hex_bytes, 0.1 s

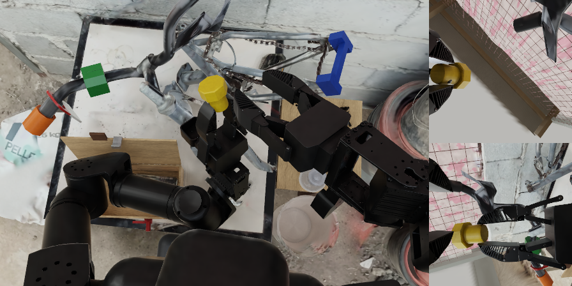R 56 485 190, -61 37 70, -79 -22 -58, 50. L 6 537 180, -8 -92 38, -77 -18 -62, 28. Camera 1051, 0 98 22, 100 0 0

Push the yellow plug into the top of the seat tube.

80880A8017F97FC7F775A800800800800800800FFF
